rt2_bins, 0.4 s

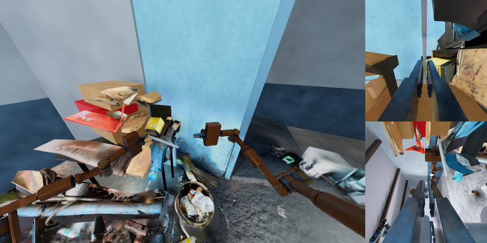R 617 -103 348, -13 99 1, 0 1 -100, 4. L 714 235 284, 83 -56 -1, 0 0 -100, 4. Base. Camera 109 -2 739, 87 -4 -49, -4 -100 0

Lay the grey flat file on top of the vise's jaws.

0 128 128 128 128 128 128 255 126 127 125 126 129 126 138 128 128 128
